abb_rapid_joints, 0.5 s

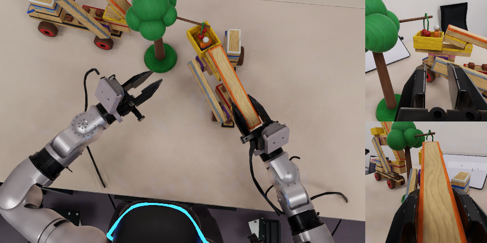R joints -12 -60 16 -17 60 -9 10, 333 -138 173, 82 56 12, 56 -83 -1, 31. L joints -47 67 -39 -14 -72 0 -7, 360 57 208, 69 -72 0, -72 -69 0, 22. Camera 75 -31 917, 27 2 -96, 9 -100 0
T_ROB_R: MoveAbsJ [-11.5,-60.1,15.6,-17.2,59.9,-9.0,10.0], vmax, fine, tool0;
T_ROB_R: g_MoveTo 31.5;
T_ROB_L: MoveAbsJ [-47.0,66.8,-39.3,-14.0,-72.2,0.0,-7.0], vmax, fine, tool0;
T_ROB_L: g_MoveTo 22.2;

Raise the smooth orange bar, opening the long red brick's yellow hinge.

T_ROB_R: MoveAbsJ [-12.9,-53.7,16.2,-9.5,57.0,-16.6,17.1], vmax, fine, tool0;
T_ROB_R: g_MoveTo 0.0;
T_ROB_L: g_MoveTo 23.5;
